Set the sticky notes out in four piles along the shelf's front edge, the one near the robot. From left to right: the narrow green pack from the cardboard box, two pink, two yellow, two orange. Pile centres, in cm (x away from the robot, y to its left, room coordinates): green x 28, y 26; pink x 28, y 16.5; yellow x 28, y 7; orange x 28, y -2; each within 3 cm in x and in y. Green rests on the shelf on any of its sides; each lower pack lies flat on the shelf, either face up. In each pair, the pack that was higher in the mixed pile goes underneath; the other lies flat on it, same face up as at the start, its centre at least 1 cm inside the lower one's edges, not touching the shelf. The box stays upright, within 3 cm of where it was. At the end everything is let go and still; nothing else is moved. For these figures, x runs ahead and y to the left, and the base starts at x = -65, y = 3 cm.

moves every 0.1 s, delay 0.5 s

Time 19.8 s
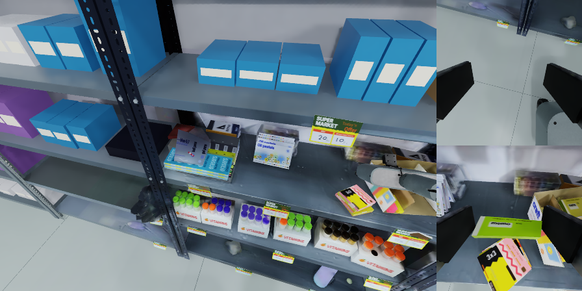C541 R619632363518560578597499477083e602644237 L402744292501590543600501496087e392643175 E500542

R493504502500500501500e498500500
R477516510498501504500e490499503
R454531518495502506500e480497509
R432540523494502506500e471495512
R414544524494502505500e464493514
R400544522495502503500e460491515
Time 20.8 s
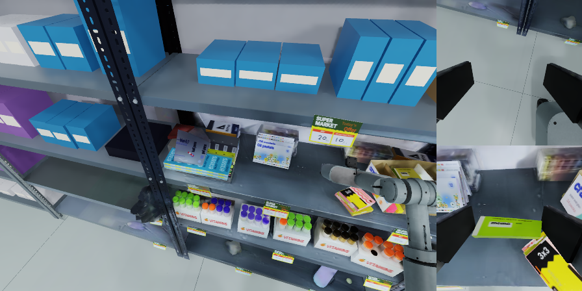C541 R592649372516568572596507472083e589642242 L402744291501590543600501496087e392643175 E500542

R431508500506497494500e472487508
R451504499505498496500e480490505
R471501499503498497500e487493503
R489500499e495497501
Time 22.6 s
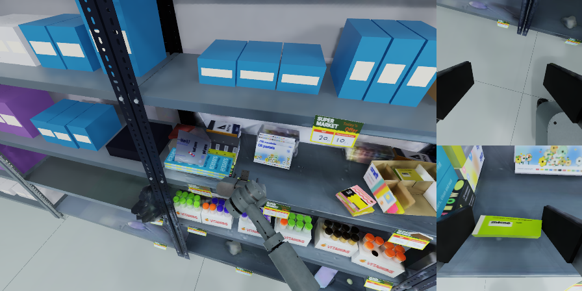C541 R525668381522560577596500473083e562632252 L402744291501590543600501496087e392643175 E500542

hold
hold
hold
hold
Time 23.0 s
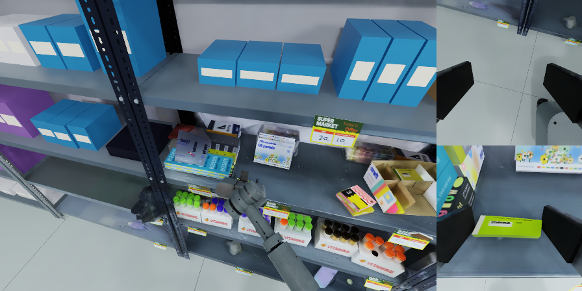C541 R525667381522559578596500473085e562632252 L402744291501590543600501496087e392643175 E500542

R501495500
R500491500
R500489501
R500488501
R500488500
R500488500
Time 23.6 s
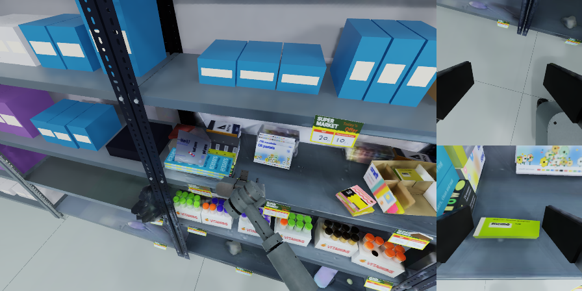C541 R525667381522560577596499473087e561631252 L402744291501590543600501496087e392643175 E500542

R500488500
R500488501
R499488501
R500488500
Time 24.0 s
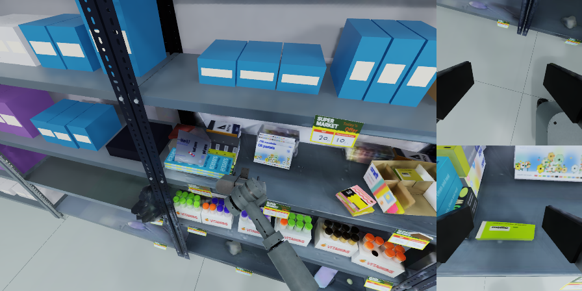C541 R525663381522560577596499473087e560631252 L402744291501590543600501496087e392643175 E500542

R500488500
R500488500
R500493500
R500498501
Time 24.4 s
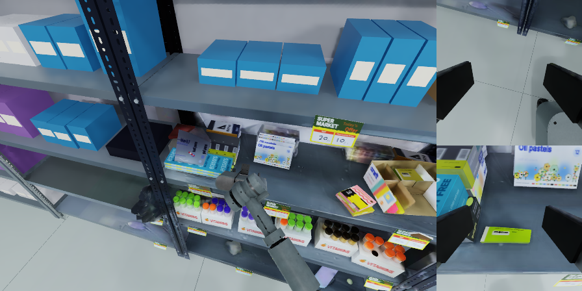C541 R525658381522560577596499473087e560630253 L402744291501590543600501496087e392643175 E500542

hold
hold
hold
hold
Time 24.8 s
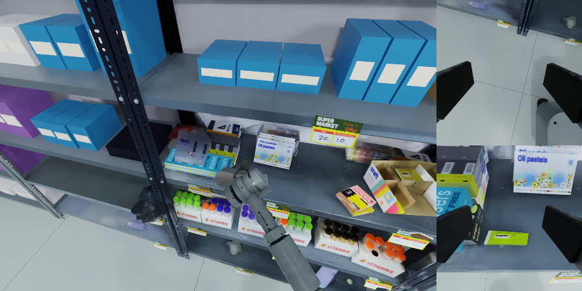C541 R525654381522560577596499473087e559630253 L402744291501590543600501496087e392643175 E500542

R514501500500503500500e504502500
R553503499499513500500e514505501
R599504494497524500500e525508504
R631502484497532500500e535511504
R646497471498537500500e541511503
R642492459500538500500e543510502
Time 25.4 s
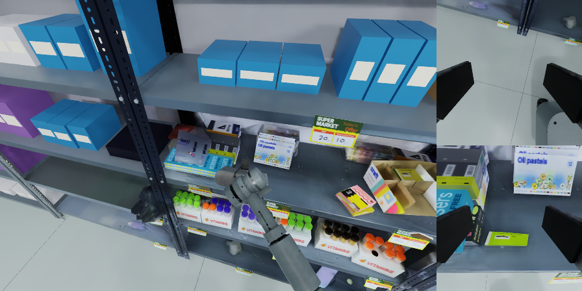C541 R526653381522560577596500472087e562630254 L402744291501590543600501496087e392643175 E500542

R623488452502536500500e540508501
R595488456502529500500e532505500
R555492472501517500500e520503500
R519497490501506500500e508501500
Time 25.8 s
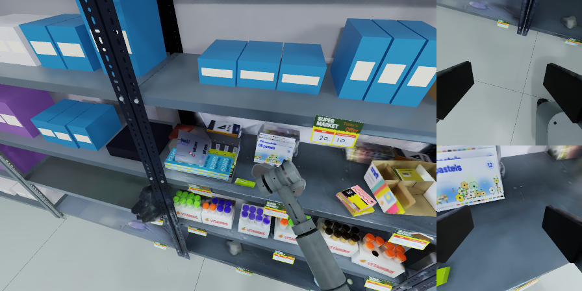C541 R579654372554563556573498432087e573633254 L402744291501590543600501496087e392643175 E500542

R503499499
hold
hold
hold
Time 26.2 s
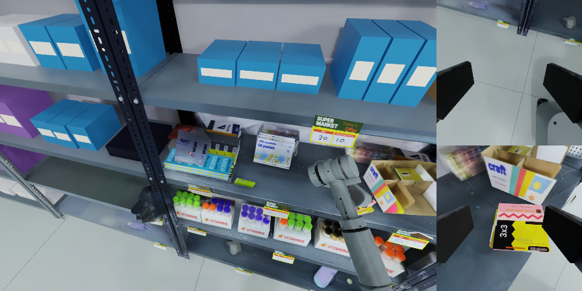C541 R620649352573562529538499407087e586636254 L402744292501590543600501495087e392643176 E500542

R499503500e498501499
R499509500e496502495
R499511499e496503494
R499506499e499502496
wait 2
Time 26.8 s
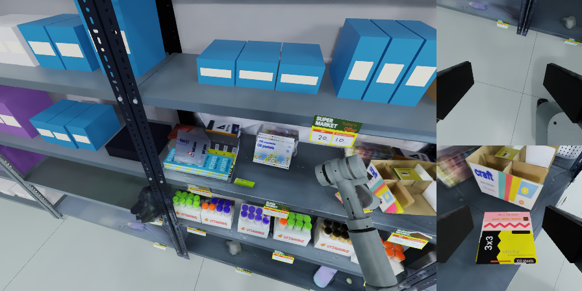C541 R620649352573562529537500407087e587637254 L402744291501590543600501496087e392643175 E500542

hold
hold
R500502500
R500504500499499500500
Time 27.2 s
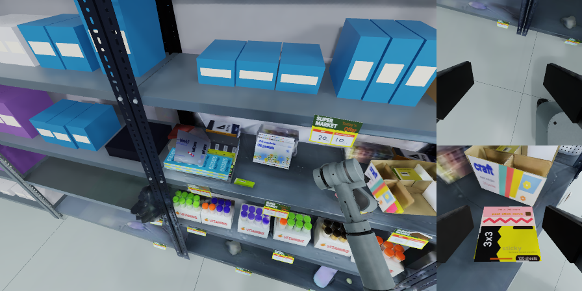C541 R619652352573562530538500407087e586637252 L402744291501590543600501496087e392643175 E500542

R500505500
R500506500e490502494
R500505500e487501494
R498506499
R499506500
R500504500
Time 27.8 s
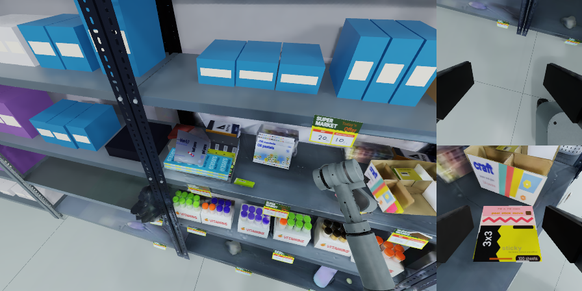C541 R619653352573562530538500408087e586638252 L402744291501590543600501496087e392643175 E500542

hold
R500501500e491500496
R500501500500500499495e491500496
R498502499500500500495
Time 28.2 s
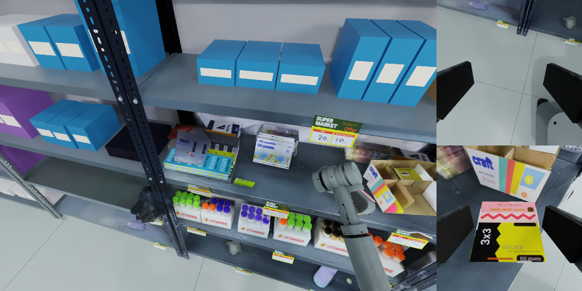C541 R619655352572562530538500408087e583638250 L402744291501590543600501496087e392643175 E500542

R500500500500500500491
R501500500500500500491
R500500500500500500491
R500500500500500499495
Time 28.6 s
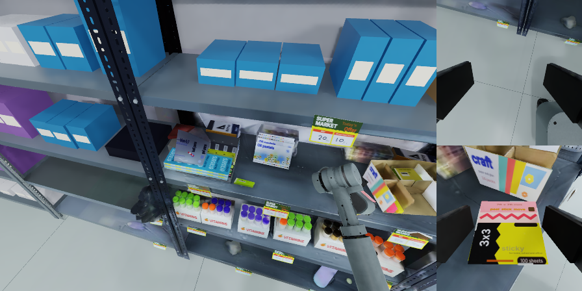C541 R620656352573562530538500408084e582638250 L402744291501590543600501496087e392643175 E500542

R501500500500500500491
R500500500500500500495
R500500500500500500495
R500498500500500500495
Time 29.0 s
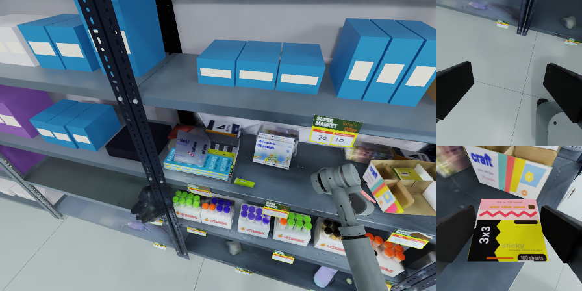C541 R619656352573562530538500408077e581638249 L402744291501590543600501496087e392643175 E500542

R500495501500500500505
R500493501
R500492500
R500491500
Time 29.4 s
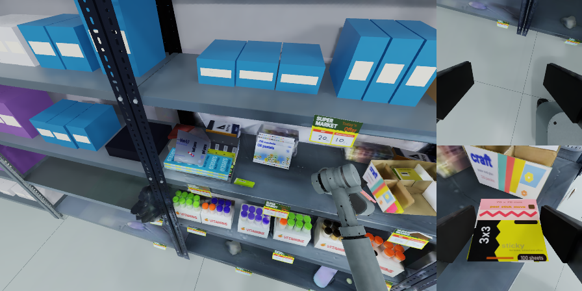C541 R620656352573562530538500408077e581638249 L402744291501590543600501496087e392643175 E500542

R500491500e492498500
R500494500e492499499
hold
hold
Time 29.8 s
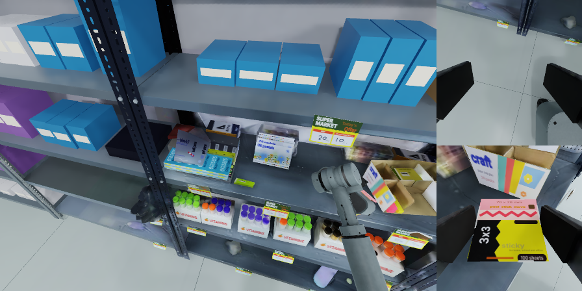C541 R619654352573562529538499408077e581638250 L402744291501590543600501496087e392643175 E500542

hold
R491501508500496500500e500500500
R467504526501486500500e501500501
R436507543501474500500e502500502
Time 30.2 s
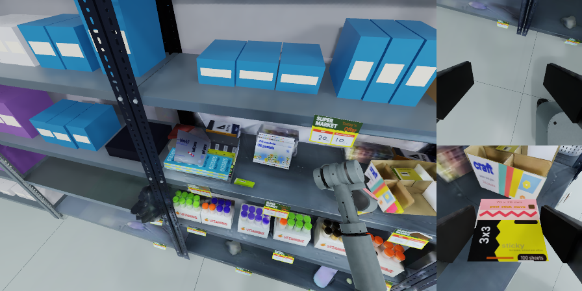C541 R619652352573562529538499408077e579637250 L402744291501590543600501496087e392643175 E500542

R410511549500465499500e502500503
R394515544500462500500e503499504
R390518532500463500500e504499505
R400519518500467499500e504499505
R422517506499475499500e503499504
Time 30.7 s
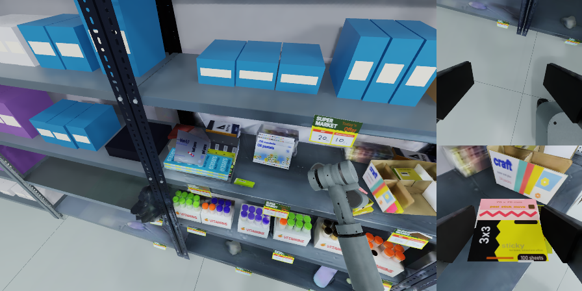C541 R605653363564562545557500418077e579637251 L402744291501590543600501496087e392643175 E500542

R453511501499486500500e502499503
R484504500500495500500e501500501
R498501500
hold
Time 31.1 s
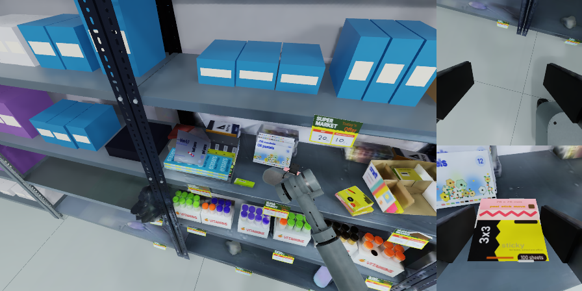C541 R559661379530562573592500462077e580637252 L402744291501590543600501496087e392643175 E500542

hold
hold
R500503500
R500507501
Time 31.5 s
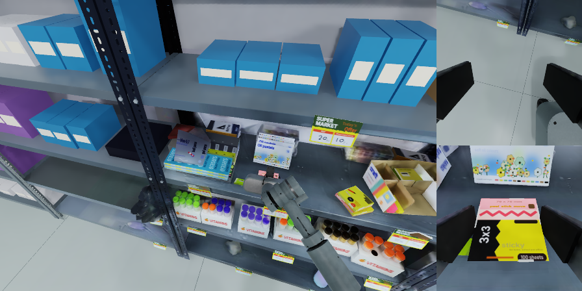C541 R547664380521562575596500474077e581637253 L402744291501590543600501496087e392643175 E500542

R500509500e490503490
R500509500e487504488
R498509499
R500506499
R500503500
R500502500e491501493
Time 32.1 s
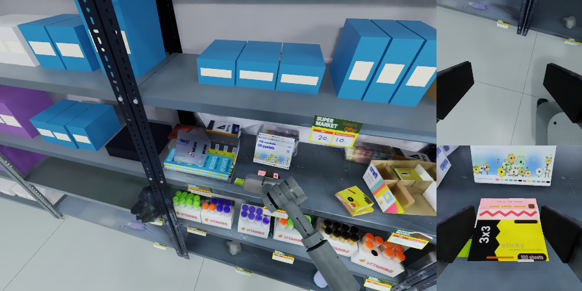C541 R547665381521562576597499474077e580637252 L402744291501590543600501496087e392643175 E500542

R500501500500500501514e491501493
R500501499500501501511
hold
hold
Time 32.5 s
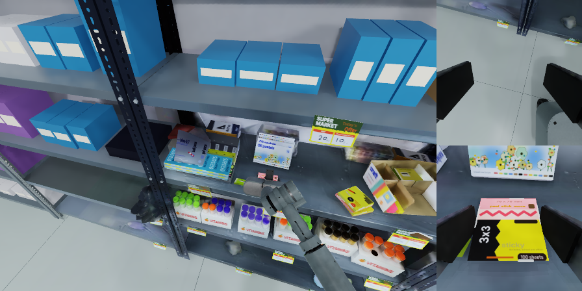C541 R547668380521562576597499474077e578638250 L402744291501590543600501496087e392643175 E500542

hold
hold
R500495500
R500490500
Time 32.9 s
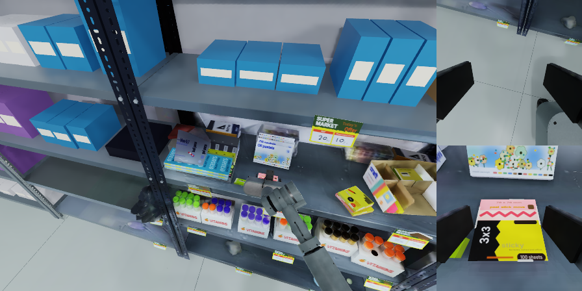C541 R547668381521562576596500473088e576638248 L402744291501590543600501496087e392643175 E500542

R500489500
R500488500
R500488500e492499497
R500488501e490499497
R499488500
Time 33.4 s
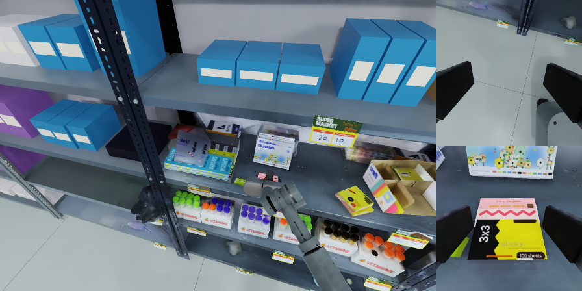C541 R547668380521562575596499473088e575638248 L402744291501590543600501496087e392643175 E500542

R499488500
R500488500
R500488500
R500493501
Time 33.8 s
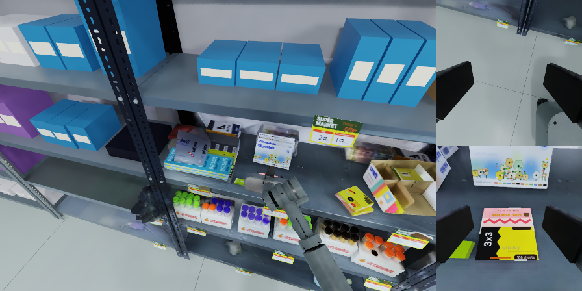C541 R547662381521562576596500473088e574637249 L402744291501590543600501496087e392643175 E500542

R500498501
hold
hold
R511501499499503500500e502500500
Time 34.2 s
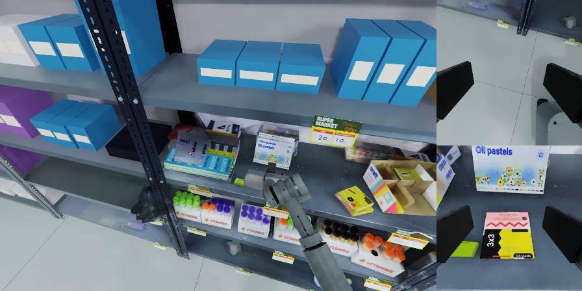C541 R547657380521562575596499473088e572637249 L402744291501590543600501496087e392643175 E500542

R542503496498513500500e507500503
R576503490497524500500e514500507
R601499480497533499500e518499510
R612493470499539499500e520498511
R607488462501540498500e521498511
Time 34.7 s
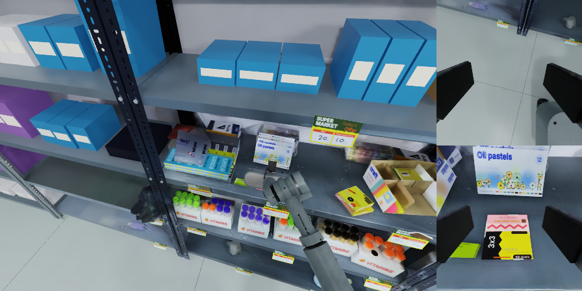C541 R548657380522563574596500472088e573636250 L402744291501590543600501496087e392643175 E500542

R593486457502538498500e520497510
R568486462503530499500e516498507
R539490476503518499500e510499504
R513496492502507500500e504500501
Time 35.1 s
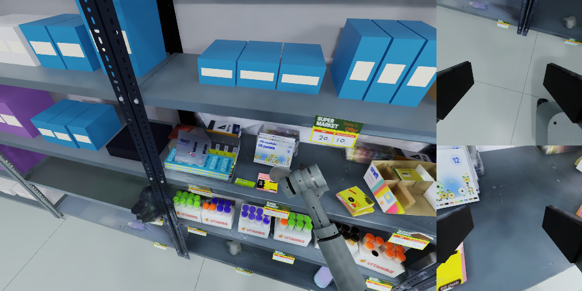C541 R589657369554565553572497430088e579636253 L402744291501590543600501496087e392643175 E500542

R503499499
hold
hold
hold
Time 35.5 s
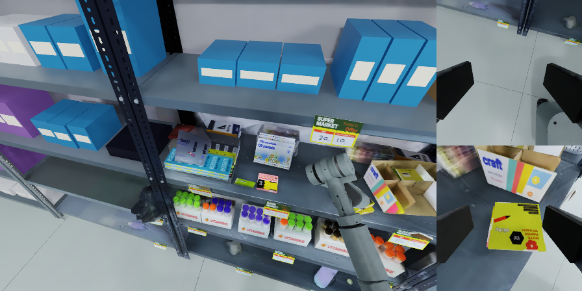C541 R619651353574562526534499406088e586635256 L402744292501590543600501496087e392643175 E500542

R500503500500499499500
R500506501
R500509501
R500510500e489503493
R501507499e487502493
R499507499
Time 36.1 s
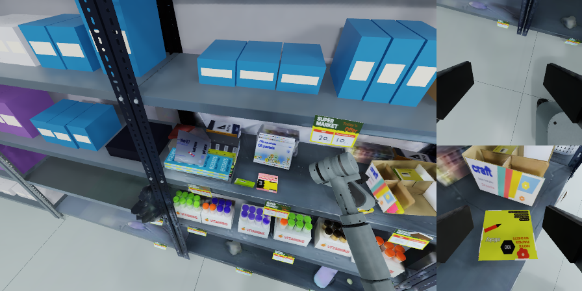C541 R620651353574562526533500406088e586635256 L402744291501590543600501496087e392643175 E500542

R500507500
R500507499
R500507499e491501495
R500506500e490501495
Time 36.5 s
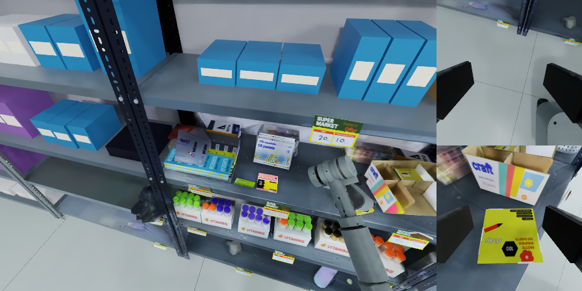C541 R620654353574561526533500406088e585636254 L402744291501590543600501496087e392643175 E500542

R499504500
R500502500
hold
R500501500499499500495
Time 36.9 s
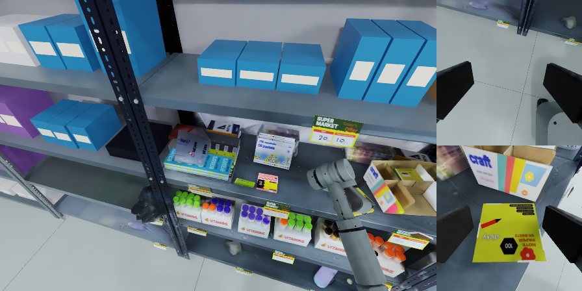C541 R620657353575561527533501406088e583637253 L402744291501590543600501496087e392643175 E500542

R500501500500499500495
R500500500500500500491e495500498
R500500500500500500491e495499499
R499500500500500500491
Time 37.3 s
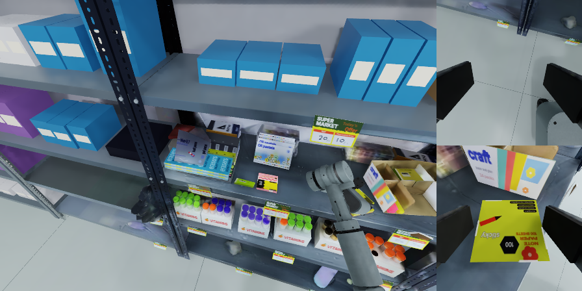C541 R620658353574561526533500406088e581637252 L402744291501590543600501496087e392643175 E500542

R500500500500500500491
R501500500500500500491
R501500500500500500505
hold
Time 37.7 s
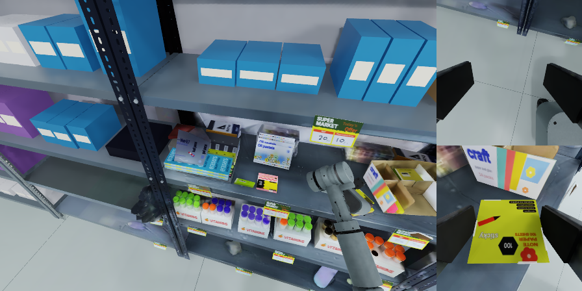C541 R620659353574561527534500406078e580637251 L402744291501590543600501496087e392643175 E500542

R500498500
R500496500
R500493500
R500491500
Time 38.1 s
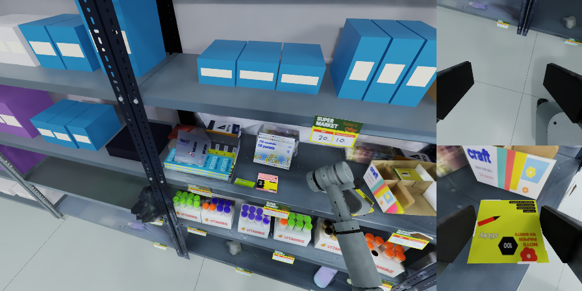C541 R620659353574561527534500406077e580637251 L402744291501590543600501496087e392643175 E500542

R500491500
R500490500
R500494500e494498501
Re494499500
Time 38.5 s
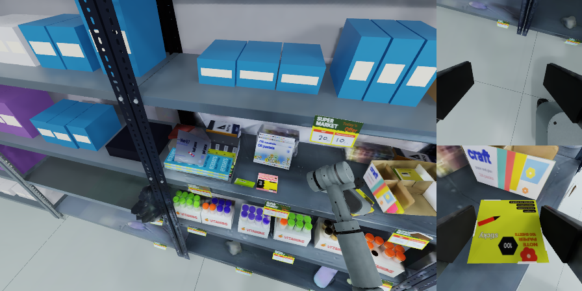C541 R620658353574562526534499406077e580637252 L402744291501590543600501496087e392643175 E500542

hold
hold
hold
R498500504500498500500e501500501
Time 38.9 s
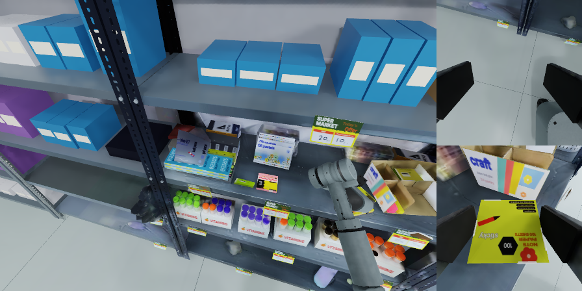C541 R620654353574562526534499406077e579636252 L402744291501590543600501496087e392643175 E500542

R490501514501492500500e506502500
R479502525501484500500e513504499
R469502532501478500500e520505499
R459504533501474500500e524506498
R450506530501471499500e527506496
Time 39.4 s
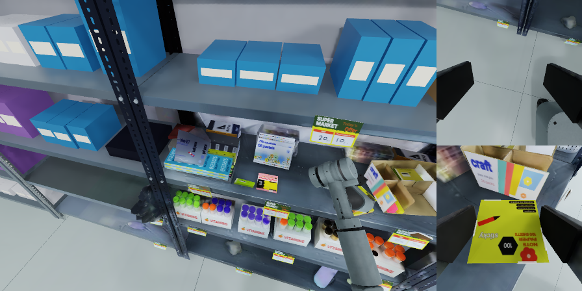C541 R619654353574562527535499406077e580636252 L402744291501590543600501496087e392643175 E500542

R444510524500470499500e528506495
R442514515499471499500e528505495
R445516506499473499500e527504494
R452517499499477499500e524503494
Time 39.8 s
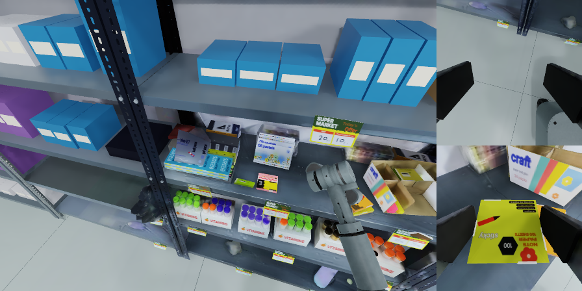C541 R606655367561562550563501422077e586638251 L402744291501590543600501496087e392643175 E500542

R465514495499484500500e518502495
R480508496500491500500e510501497
R494503498500497499500e504501499
hold
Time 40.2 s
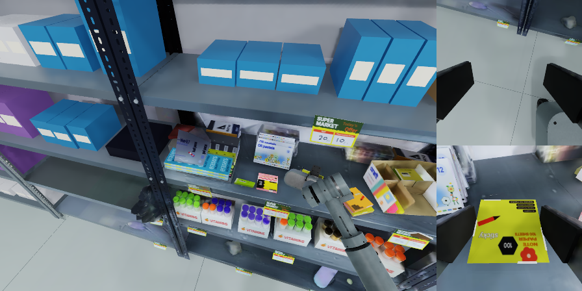C541 R580661376533562572591500458077e597640249 L402744291501590543600501496087e392643175 E500542

hold
hold
hold
R500505501
